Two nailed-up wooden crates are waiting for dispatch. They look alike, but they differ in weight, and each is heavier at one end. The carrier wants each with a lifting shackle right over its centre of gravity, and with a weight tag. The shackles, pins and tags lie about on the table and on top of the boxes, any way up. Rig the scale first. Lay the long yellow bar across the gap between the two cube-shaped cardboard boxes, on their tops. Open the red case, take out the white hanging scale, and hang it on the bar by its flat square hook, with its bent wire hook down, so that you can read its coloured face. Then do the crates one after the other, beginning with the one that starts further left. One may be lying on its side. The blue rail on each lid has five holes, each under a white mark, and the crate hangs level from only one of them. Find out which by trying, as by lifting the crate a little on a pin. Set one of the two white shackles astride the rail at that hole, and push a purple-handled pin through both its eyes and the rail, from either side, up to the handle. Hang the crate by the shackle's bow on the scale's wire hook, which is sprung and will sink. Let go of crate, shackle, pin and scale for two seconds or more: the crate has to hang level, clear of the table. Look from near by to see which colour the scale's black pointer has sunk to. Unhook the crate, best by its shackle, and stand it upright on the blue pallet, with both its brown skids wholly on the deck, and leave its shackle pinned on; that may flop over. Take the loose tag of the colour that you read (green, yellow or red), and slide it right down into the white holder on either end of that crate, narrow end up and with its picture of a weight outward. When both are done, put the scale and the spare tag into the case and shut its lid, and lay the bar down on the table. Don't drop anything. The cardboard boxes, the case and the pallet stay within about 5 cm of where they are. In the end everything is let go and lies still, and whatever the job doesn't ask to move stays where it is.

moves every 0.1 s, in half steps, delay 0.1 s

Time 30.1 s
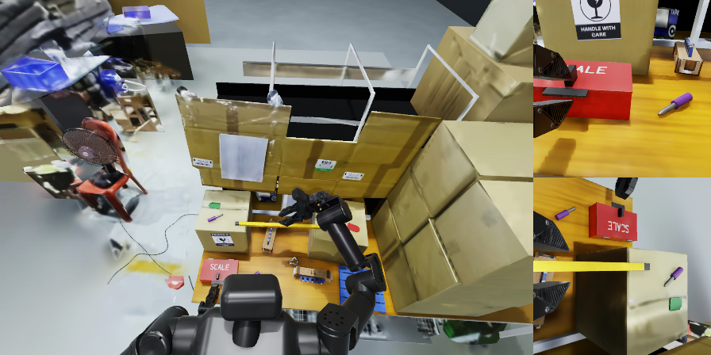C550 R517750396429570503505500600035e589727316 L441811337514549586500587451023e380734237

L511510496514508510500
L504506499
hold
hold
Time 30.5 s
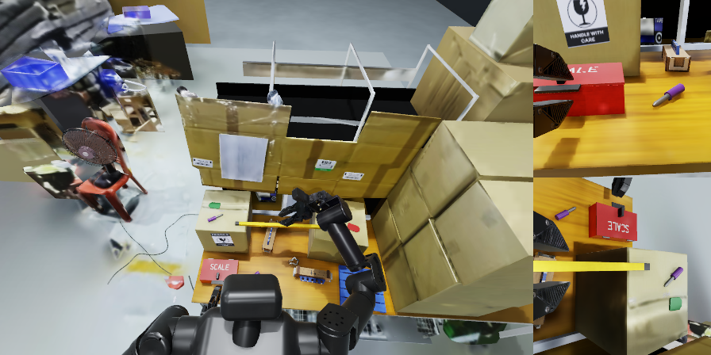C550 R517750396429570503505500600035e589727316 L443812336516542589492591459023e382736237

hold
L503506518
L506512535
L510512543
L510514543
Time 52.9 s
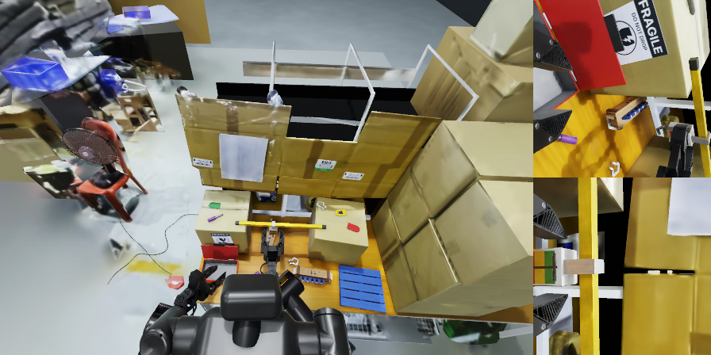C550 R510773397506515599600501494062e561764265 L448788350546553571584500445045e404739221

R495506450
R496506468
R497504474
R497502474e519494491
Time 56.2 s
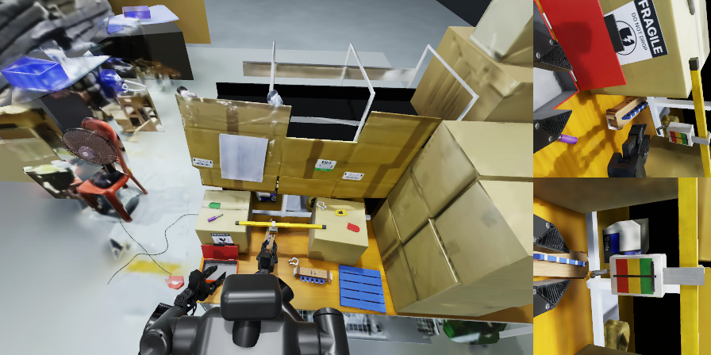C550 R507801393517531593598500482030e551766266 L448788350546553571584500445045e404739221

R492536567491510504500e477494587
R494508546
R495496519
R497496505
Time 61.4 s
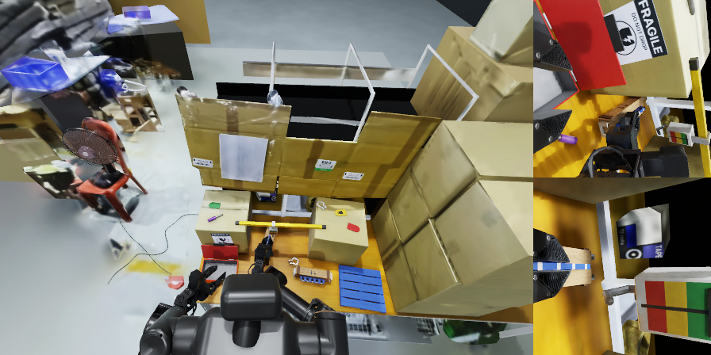C550 R505811402523538590597500475008e552763289 L448788350546553571584500445045e404739221

R504498501
R502498502
hold
hold
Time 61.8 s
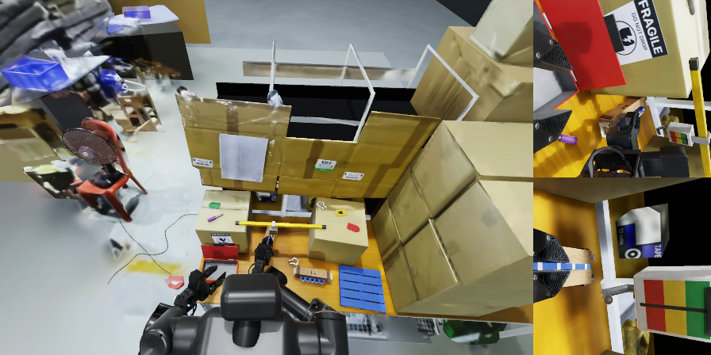C550 R506811402523537590597500475008e554762289 L448788350546553571584500445045e404739221

hold
R499492474500484500492
R501488447500470500492
R509496425498464500492
R506500420498464500492
R505502446498478500492
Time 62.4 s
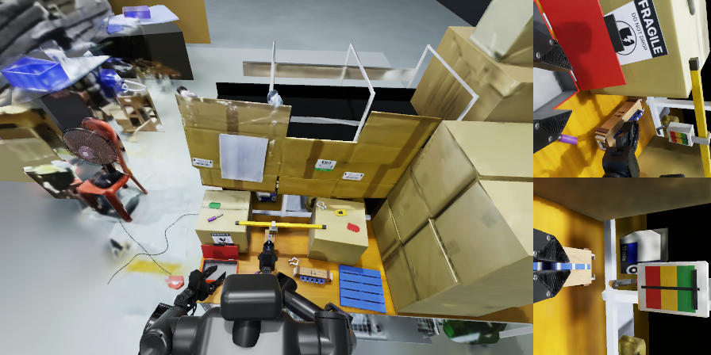C550 R506808392505537593600500494008e568760283 L448788350546553571584500445045e404739221

R507504448498480500492
R503498436500472500492
R509504448500478498492e550478462
R508506446498478500492e548476461
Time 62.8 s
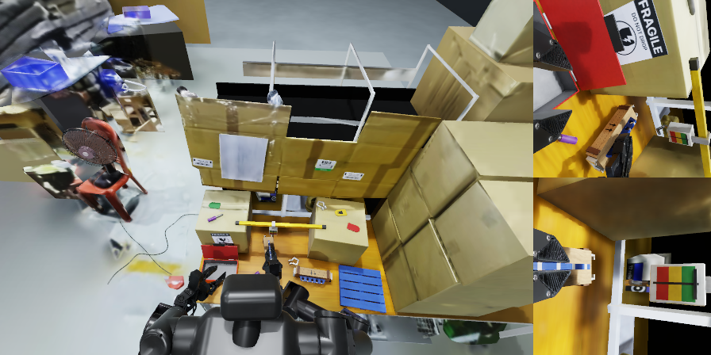C550 R507808381489537592599500512008e581755277 L448788350546553571584500445045e404739221

R509502435498472500492
R515506448500480498492
R511502449500478500492
R507498438500470502492
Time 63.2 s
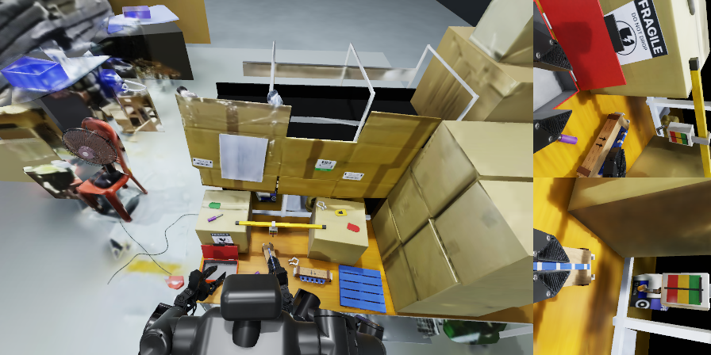C550 R508809371474537589596500528008e591750271 L448788350546553571584500445045e404739221

R515522448498476498492
R510538468498488498492
R504532487
R501526492
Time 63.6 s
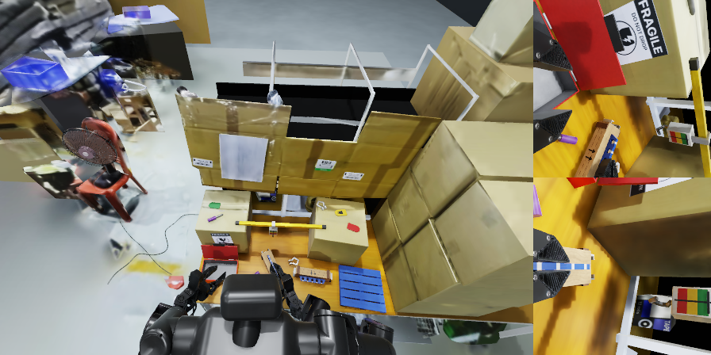C550 R510812364463537585592500540008e596745269 L448788350546553571584500445045e404739221

R497512496
R499508496
R499506496498498500522
R499506496498498498522
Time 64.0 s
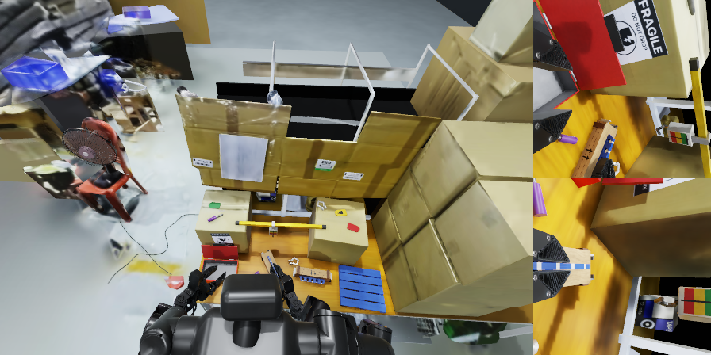C550 R509813364462536585591500540009e595746269 L448788350546553571584500445045e404739221

R501506496498500498519e496504489
R502506498498500500508e496504489
R501506494
R501506496
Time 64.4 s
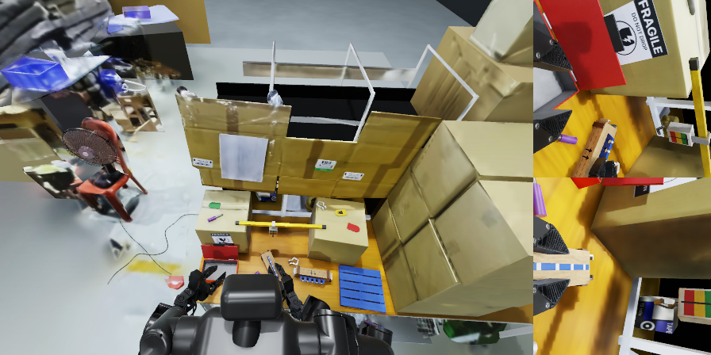C550 R509813364462537585591500541028e595746268 L448788350546553571584500445045e404739221

R501508496
R501508496
R504494489
R507480482
R510462476
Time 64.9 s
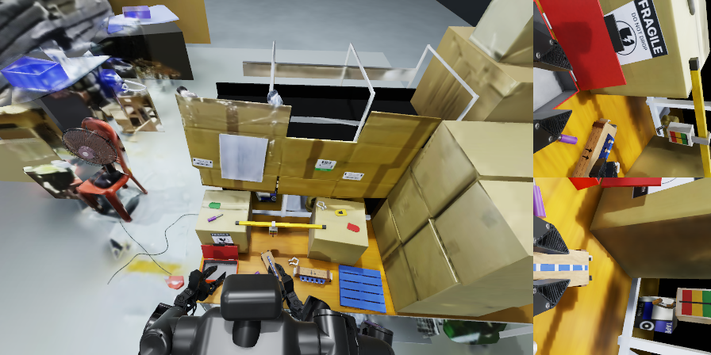C550 R509812363462536585591501541028e596745267 L448788350546553571584500445045e404739221

R511448474
R507466482
R504492491
R503508493
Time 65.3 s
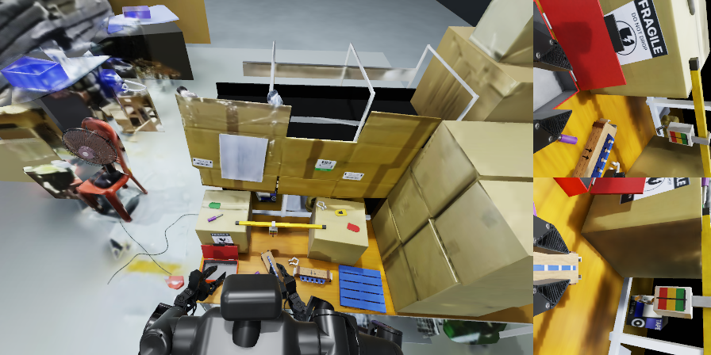C550 R511804360461536585591501541029e601740266 L448788350546553571584500445045e404739221

R503508495
R503508495
R503508495
R503508495
R503508495
R502506498
R502504498
hold
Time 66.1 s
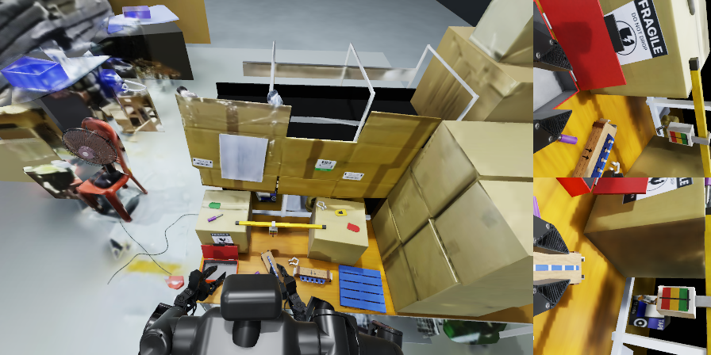C550 R511804359462537585591501541029e601740266 L448788350546553571584500445045e404739221

hold
R517456517497502496531
R533412535493502495531
R542376553495502497523
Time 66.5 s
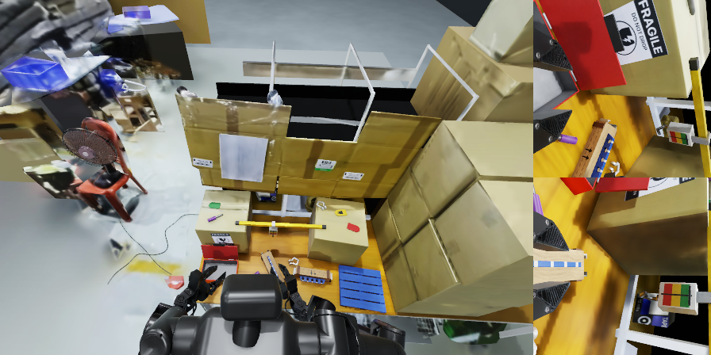C550 R514801360463541583592501540043e604736267 L448788350546553571584500445045e404739221

R545378555495502497509
R549382558495502495500
R554384561495502495500e534420518
R558388565497502494500e529420513
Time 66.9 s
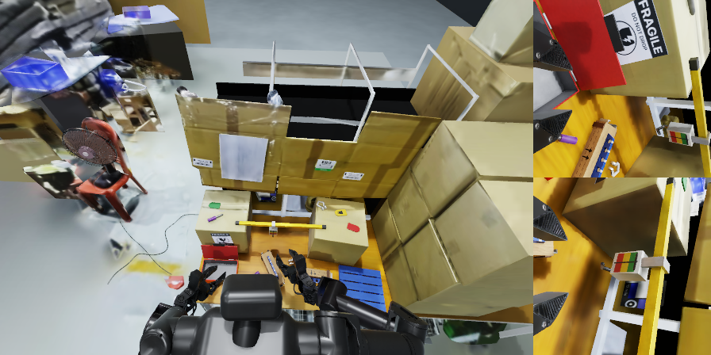C550 R523780370466548581593502538059e613720273 L448788350546553571584500445045e404739221

R563392566497502494500
R570402571495502493500
R575404578495502493500
R582416585495504493500
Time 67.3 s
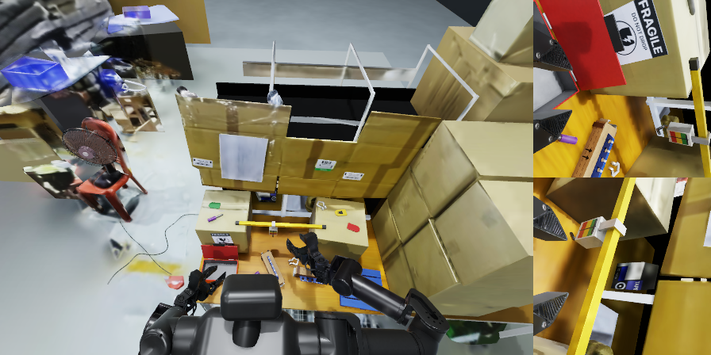C550 R536763382468555577593502537059e617706276 L448788350546553571584500445045e404739221

R585422590495506493500
R586436594491506496500
R585444598491504496500
R584462603491504496500
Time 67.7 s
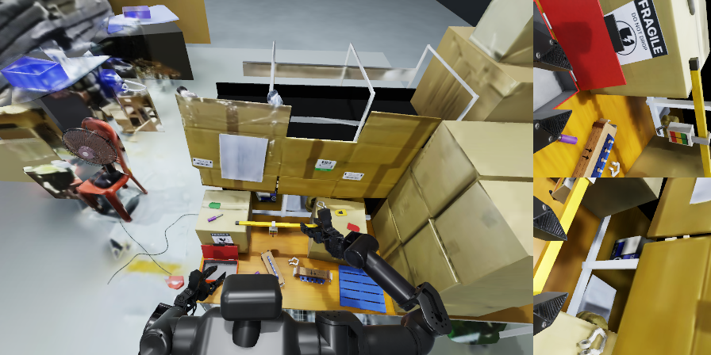C550 R553753397473564572594500534059e616705283 L448788350546553571584500445045e404739221

R578474606491506497500e461540588
R567496600492506499500e457530589
R556504596492504499500
R545516579
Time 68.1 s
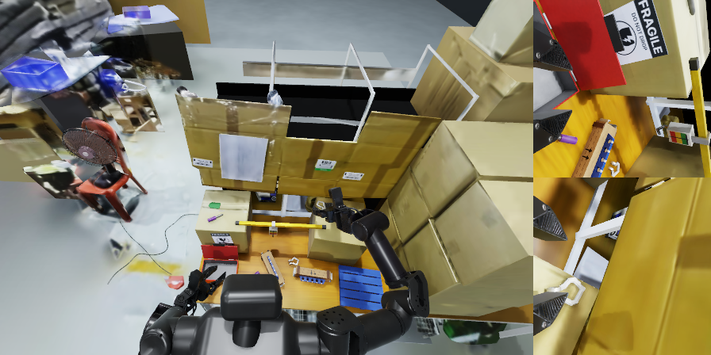C550 R569751417478570568595500531059e610711298 L448788350546553571584500445045e404739221

R531516568
R515510536
R500502512
R496496503
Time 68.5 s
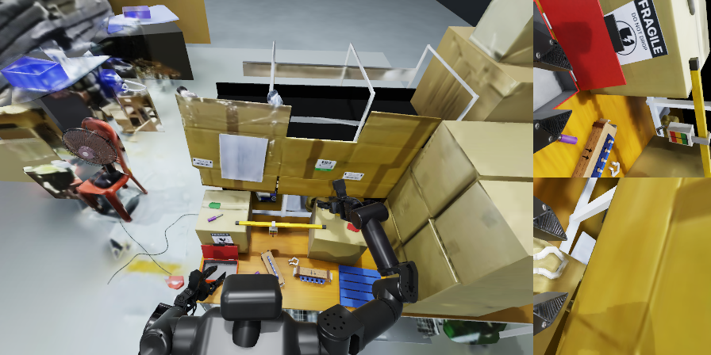C550 R575754427479571567595500531059e605711306 L448788350546553571584500445045e404739221

R496498501
R496500501
R496500501
R496500501
R496500501
R496500501
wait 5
R492516503500492500500
R487534506500484500500
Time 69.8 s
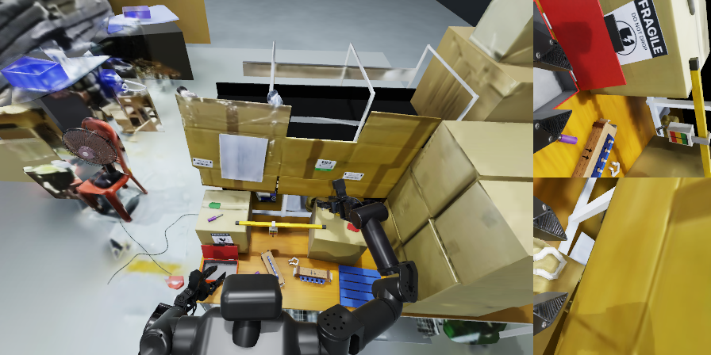C550 R575754428477570567595500532059e605711307 L448788350546553571584500445045e404739221

R493542505498488500500
R497536507
R499530508
R499532506
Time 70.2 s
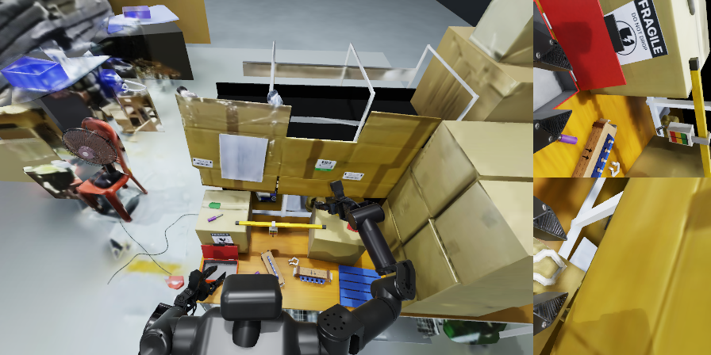C550 R573760429473570566592500538059e604712307 L448788350546553571584500445045e404739221

R500522502
R502512498
R502504500500500500460
R504504499500500500460
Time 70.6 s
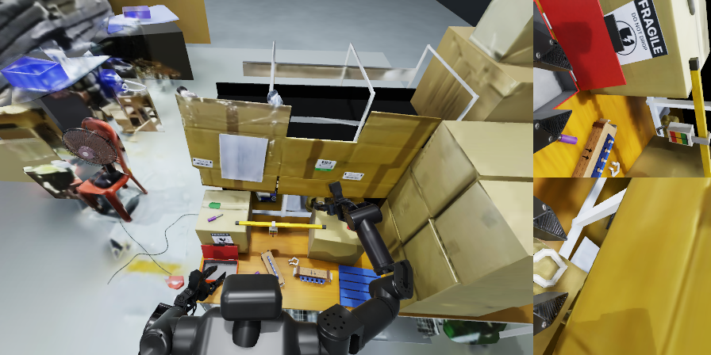C550 R572763430472570565592500539055e603714308 L448788350546553571584500445045e404739221

R504504497500500500460
R506504497500502498460
R506504497498502498460
R506504497498500500460
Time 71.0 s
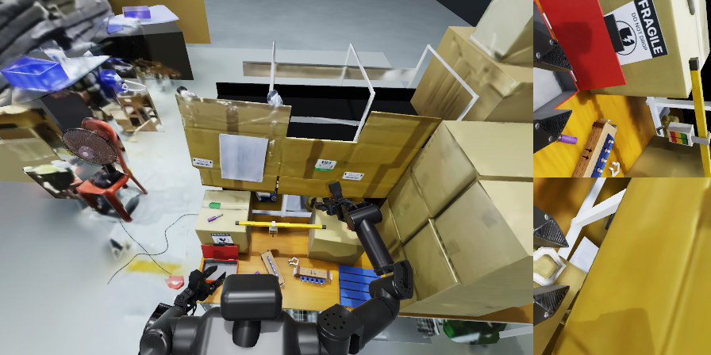C550 R572763430473570566592500539044e603713308 L448788350546553571584500445045e404739221

R504478499
R504454499
R504458501
R505478503
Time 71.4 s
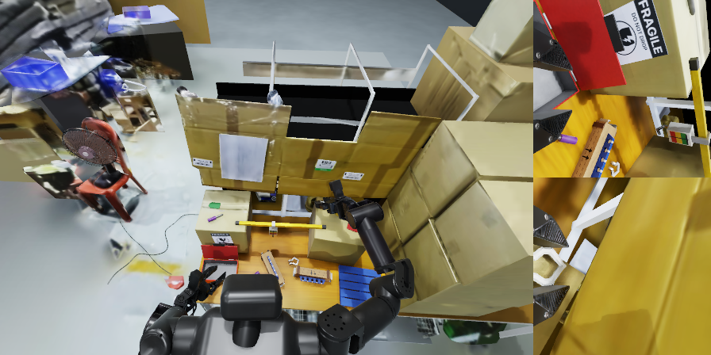C550 R572759430472571565592501539044e603712308 L448788350546553571584500445045e404739221

R506500499
R506500499
R506500499
R506500499
R506500499
R504500499
hold
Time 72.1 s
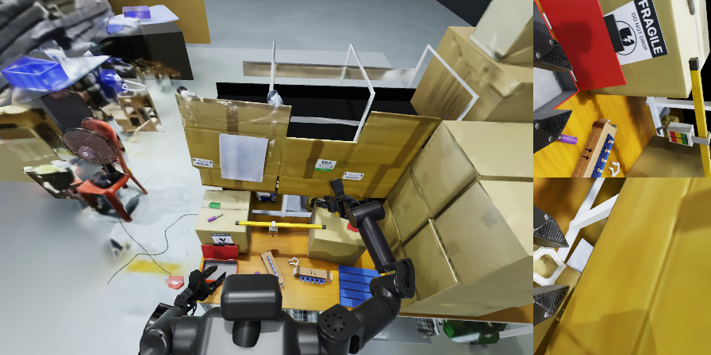C550 R572757430472571565592501539044e605711307 L448788350546553571584500445045e404739221

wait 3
R519496450500504502490
R539490399501508504490
R561496375500512500490
R556506374498514498490
R553516391497516494490e540432387
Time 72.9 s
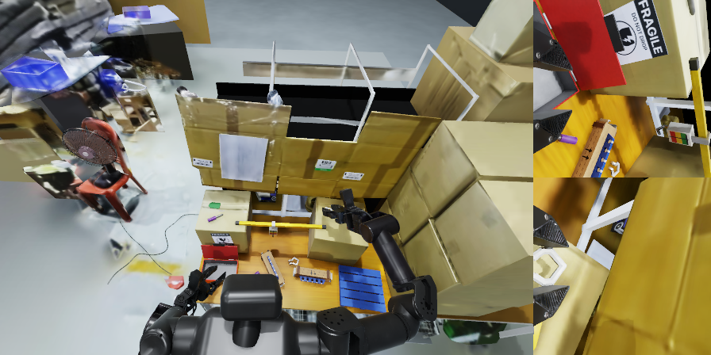C550 R580754412475569568595503532044e614706290 L448788350546553571584500445045e404739221

R552520405496518491490e528406406
R531536433495514493490
R523550457495510495490
R502546479
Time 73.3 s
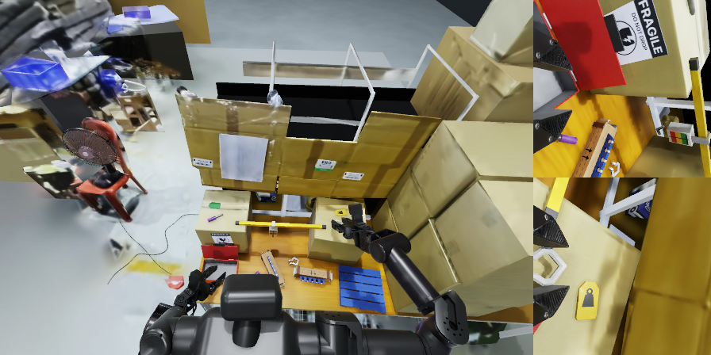C550 R588757397486570570598499521044e619692274 L448788350546553571584500445045e404739221

R500536490
R500520498
R498510498
R498504500500500500514
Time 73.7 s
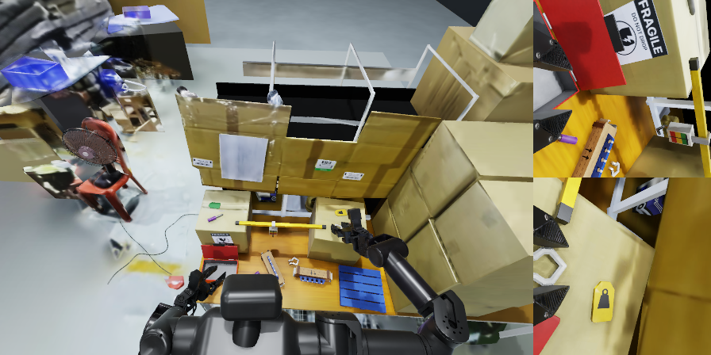C550 R589762395486571569598499520044e619691273 L448788350546553571584500445045e404739221

R498504500500500500513
R498504498500500500511
R498504498500500500505
R498504498
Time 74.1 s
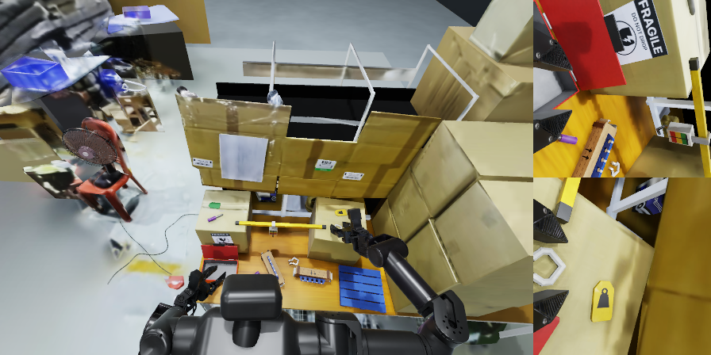C550 R589762395487571569598499520054e619691273 L448788350546553571584500445045e404739221

R498504498
R498504498
R499488494
R500474488
R501446486
R501430486
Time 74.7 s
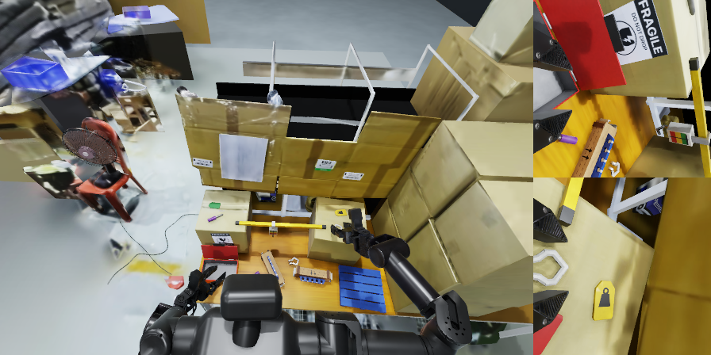C550 R589759393487572569598499520055e619688272 L448788350546553571584500445045e404739221

R503450493e496452489
R500482498e498472498
R497508494
R495508497
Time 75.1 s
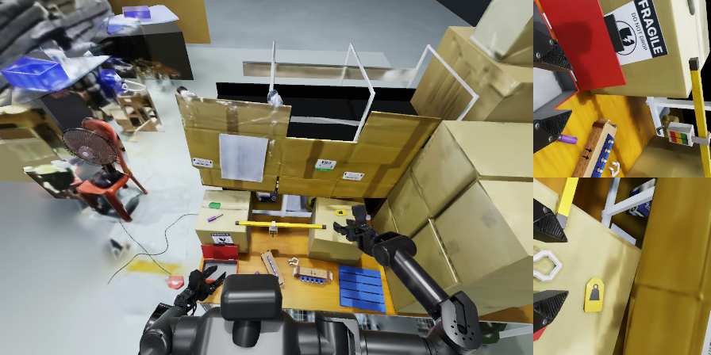C550 R590751392487571569598498520055e619681269 L448788350546553571584500445045e404739221

hold
hold
hold
hold
hold
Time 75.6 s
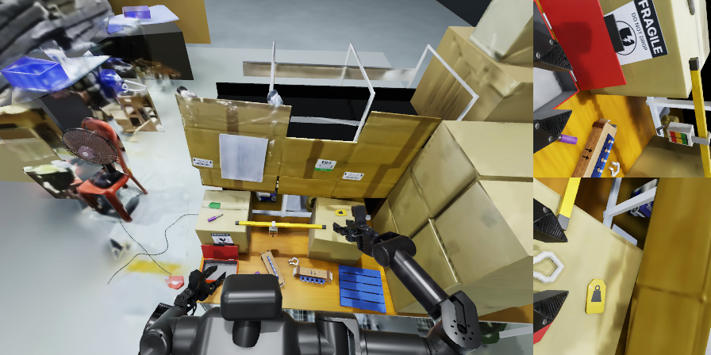C550 R589751392487571569598499520055e618680269 L448788350546553571584500445045e403739222

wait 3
R519476472485486497500 L490466534498516500491
R538454442470472493500 L480432569496534501491
R547448467476482490500 L464398604505540505492
R525470491482492493500 L459396611507538507500
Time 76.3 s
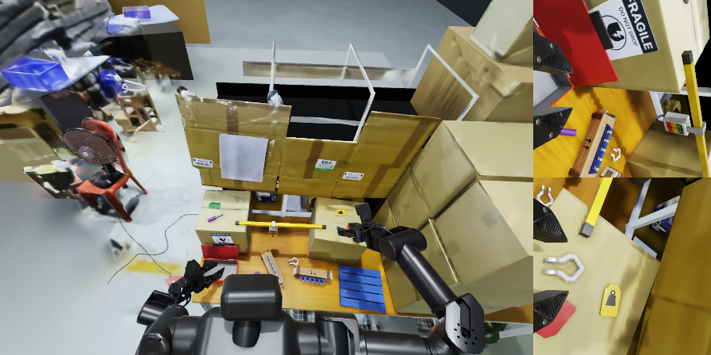C550 R593747384482580557595499532055e618677270 L447782355558555560574495433038e395744234

R498498500479498498500 L455404610505532505500
R500510502474502492500 L453406610505528505500
R497532519463508484500 L453412610505524505500
R485550531454516484500 L451416611505520503500
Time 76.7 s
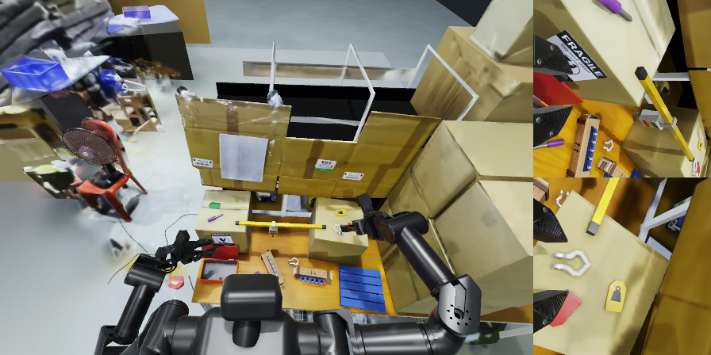C550 R594745385484588544595502532055e612666281 L439765374569556545556496417036e378745266

R478554545460516483500 L453430608505514503500
R478558545465516488500 L455440608505508503500
R488538525481510493500 L468466591505504503500
R498516511493502495500 L474482580
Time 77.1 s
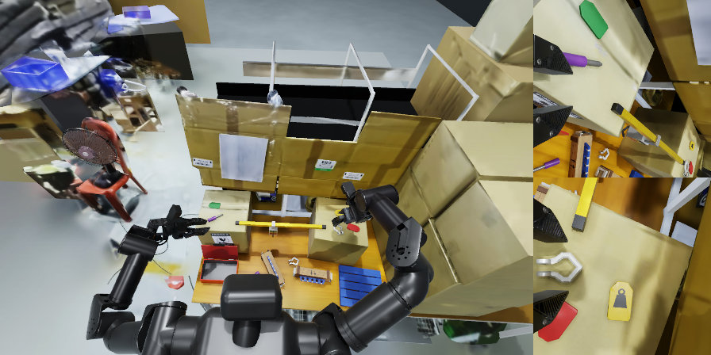C550 R589753393494597522598501521055e595653308 L431755394572557539549498413036e371736288

R504504499 L488494545
L497492517
L500494502
hold
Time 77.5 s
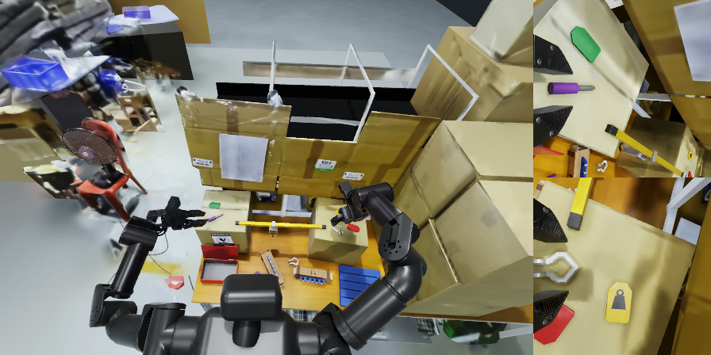C550 R589755393495598520598501520055e592654311 L428753401572557540548500413036e372733295

hold
R502518500500502500500 L505514505500498500500
R502538502 L510530510500494500500
R502544500 L514534508
R500538498 L513530502
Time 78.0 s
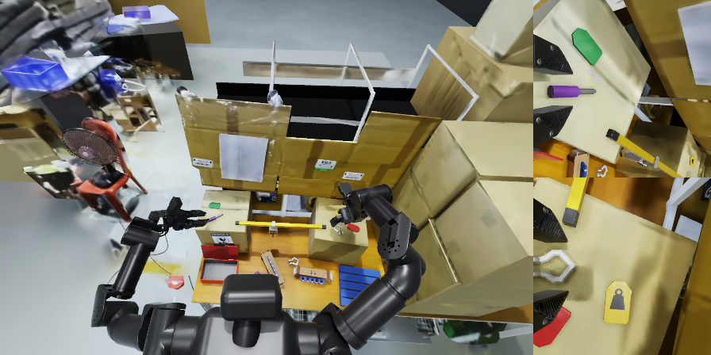C550 R589758394496598520598500520055e593655312 L429756403571557542550500414036e373735295

R500530500 L511526504
R500530498 L509526504
R500520498 L507516503
R500508498 L502506502
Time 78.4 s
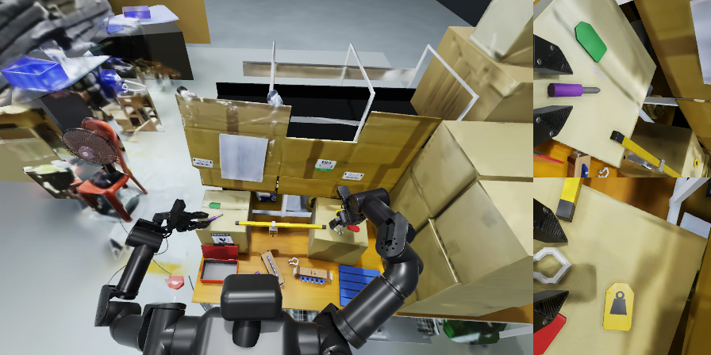C550 R589764394495598520598500520055e593657314 L431761403571557541551500414036e374737295

R500502500502502500460 L500502500500500500464
R500500500502502500460 L500502500500500500464
R500500498500500500460 L500502500500500500474
R500498500500500500460 L500502500500500500485
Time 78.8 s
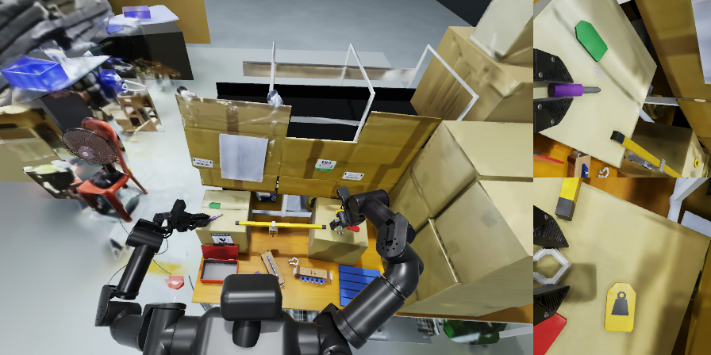C550 R589765394496598521598500519044e593658314 L431761403571557541551500414016e374737295

R500498500500500500460 L500502500500500500485
R500498500500500500460 L500502500500500500485
R500474500 L500476500
R500448500 L500452500
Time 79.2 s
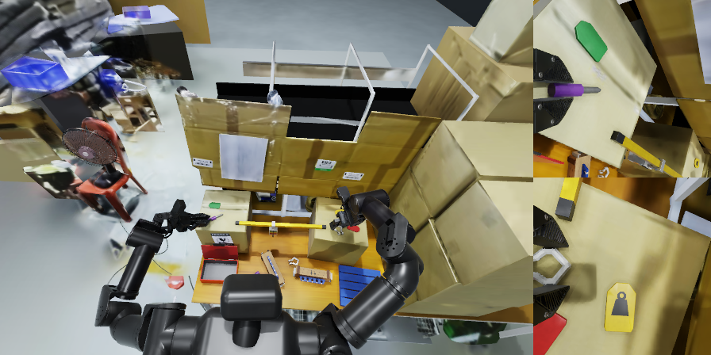C550 R589764394496598520598500519044e593658313 L431761403571557541551500414016e374737295

R501456506 L500456502
R501482506 L501478504
L502496500
L502496500
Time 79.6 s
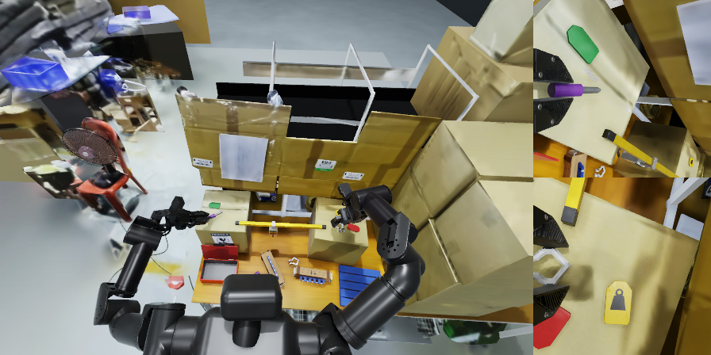C550 R589759394496598521598500519044e593655312 L431756404571557542551500414016e373735296

hold
L502496500
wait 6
R466470490518488507490 L522490451501502496490
R433442478533474512490 L545480402500504490490
R406436472542470521490 L562508381500506490490
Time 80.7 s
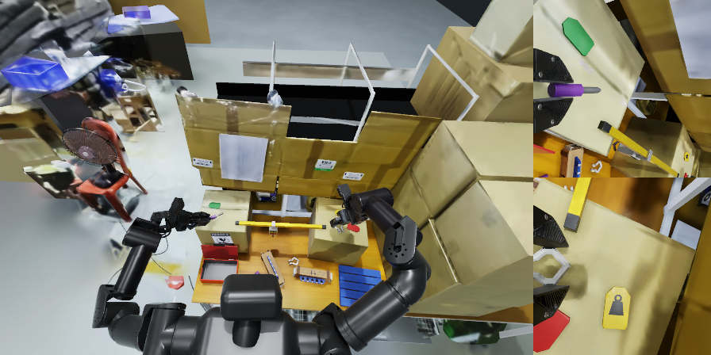C550 R586756393493596527597500525044e597656306 L434752398573555541550500413017e373737292

R393446473545470522490 L568536384500506490490
R384474468545474524490 L576562393498504490490
R376490468545476524490e572646404 L576576405499504492490
R374516464539482525490e553674421 L576592417499504494490
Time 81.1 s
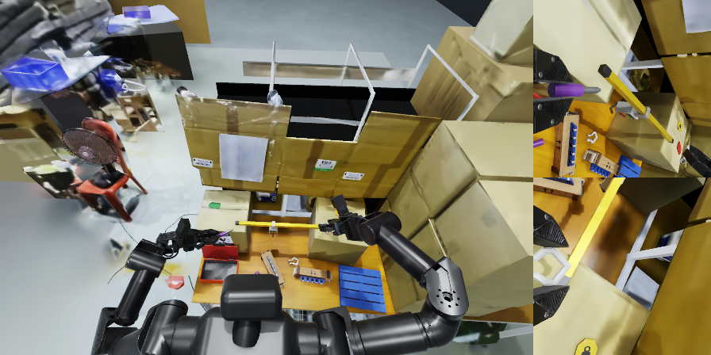C550 R566749387473581551590502544044e613668283 L448758377577550540546499411016e377744274

R374528468538488528490 L578602425497504496490
R382548468535494524490 L577612433497506496490
R386566466531498523490 L575614442498506498490e541522448
R396582462526500520490e483606475 L569624453e544526464
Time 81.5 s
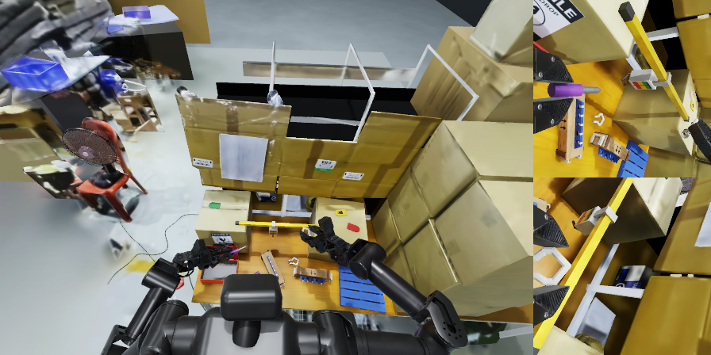C550 R543754384458558570586502550044e618699271 L463777365579548538543500410016e383749261

R407596460521502515490e461672454 L571620463498502498490
R400584473522506520490 L564620470500504500490
R409578480524510518490 L561618477
R419596480521512516490 L548598487
